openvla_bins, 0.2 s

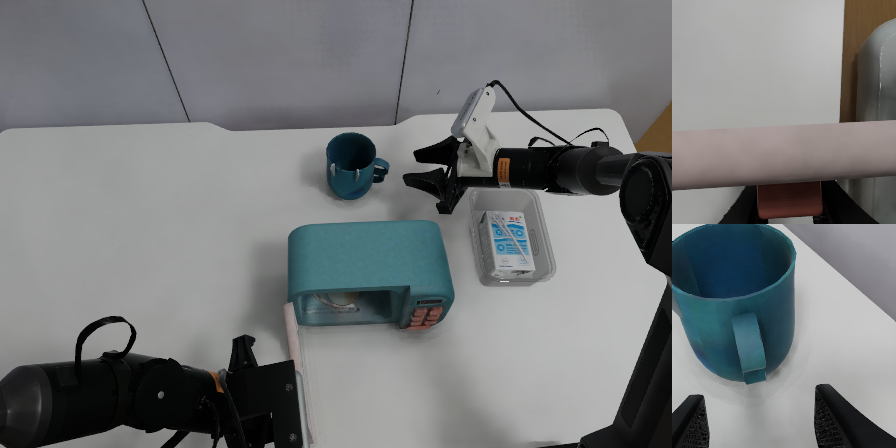R 130 -90 771, -82 -7 57, 40 -78 48, 44. L -61 233 584, 49 41 77, 15 83 -54, 19. Camera 720, 0 -49 -87

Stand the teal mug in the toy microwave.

125 129 128 129 123 124 112 125 128 128 128 131 133 44
